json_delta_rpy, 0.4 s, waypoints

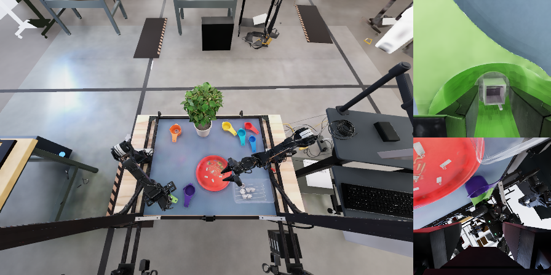R -140 -83 140, -32 87 -38, -86 -10 49, 52. L -237 304 22, -5 9 -99, -55 83 10, 26. Camera -301 19 1035, 43 0 -90, 0 -100 0

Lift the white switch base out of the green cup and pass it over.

{"right": {"rotation": {"roll": 0.0, "pitch": 0.0, "yaw": 0.1}}, "left": {"position": {"x": 0.6, "y": 0.7, "z": -5.4}, "grip": 0.00}}
